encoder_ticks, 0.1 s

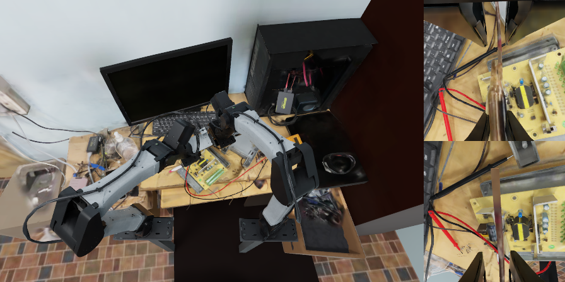R joints 29 95 77 -55 -11 89, 304 -26 139, 16 30 -94, -83 -48 -29, 21. L joints -36 68 48 -32 1 30, 261 41 154, 50 -37 -78, -83 -47 -30, 14. Camera -145 -8 893, 51 -1 -86, 1 -100 2
2375,3132,2924,1423,1927,3055,21,1643,2821,2596,1684,2056,2388,14

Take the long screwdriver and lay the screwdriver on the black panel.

2375,3132,2924,1424,1927,3055,0,1643,2821,2596,1684,2057,2389,0
